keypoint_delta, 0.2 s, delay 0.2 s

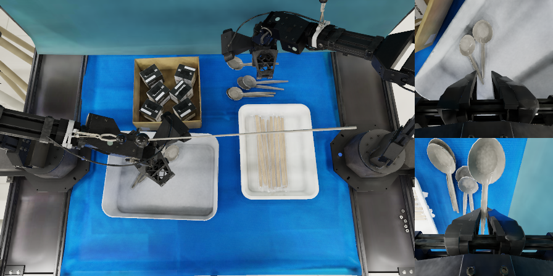R 159 743 443, 6 99 11, -3 -11 99, 6. L -155 733 131, -1 100 4, 67 4 -74, 24. Camera 832, -1 96 26, 100 1 0

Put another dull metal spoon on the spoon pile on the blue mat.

R505563512504498502505500489 L497504499493500504499499498
